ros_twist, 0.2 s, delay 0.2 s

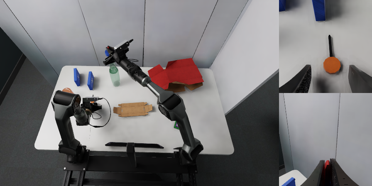R 507 143 352, 73 69 3, 69 -73 1, 5. L 329 299 21, 79 10 -61, 12 -99 0, 48. Camera -158 -40 978, 51 1 -86, 2 -100 0

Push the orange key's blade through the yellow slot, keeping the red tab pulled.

right_twist: {linear: {x: 0.000, y: 0.000, z: 0.000}, angular: {x: 0.00, y: 0.00, z: 0.00}}
right_gripper: {position: 0.000}
left_twist: {linear: {x: 0.023, y: 0.005, z: -0.018}, angular: {x: 0.00, y: 0.00, z: 0.00}}
left_gripper: {position: 0.048}
